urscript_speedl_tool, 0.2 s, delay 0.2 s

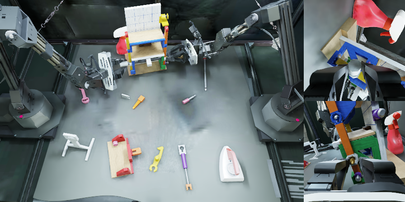R 62 726 691, -98 0 -20, -19 27 94, 17. L -121 726 649, 56 35 75, -11 -87 49, 19. Camera 810, -1 84 54, 100 1 0

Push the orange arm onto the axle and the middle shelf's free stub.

speedl(in_tool([0.000, 0.000, 0.000, 0.00, 0.00, 0.00]), a=5) # right
rq_move(188) # right
speedl(in_tool([-0.012, -0.004, 0.015, 0.00, 0.00, 0.00]), a=5) # left
rq_move(255) # left
